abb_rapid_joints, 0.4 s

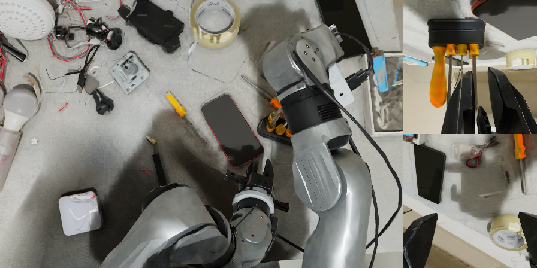R joints -119 -27 121 59 -95 -72 -39, 400 -161 173, 30 -17 -94, -48 82 -30, 74. L joints -141 -7 -117 -32 -5 56 -42, 235 -98 104, 72 -21 -67, 29 96 0, 11. Camera 153 5 832, 18 0 -98, 1 -100 0
T_ROB_R: MoveAbsJ [-119.5,-27.2,121.2,58.6,-95.2,-72.0,-38.7], vmax, fine, tool0;
T_ROB_R: g_MoveTo 73.6;
T_ROB_L: MoveAbsJ [-140.7,-7.0,-116.8,-32.4,-5.0,56.3,-42.1], vmax, fine, tool0;
T_ROB_L: g_MoveTo 11.0;

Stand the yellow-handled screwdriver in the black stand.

T_ROB_R: g_MoveTo 73.9;
T_ROB_L: MoveAbsJ [-140.9,-7.0,-116.4,-33.2,-5.2,57.2,-42.3], vmax, fine, tool0;
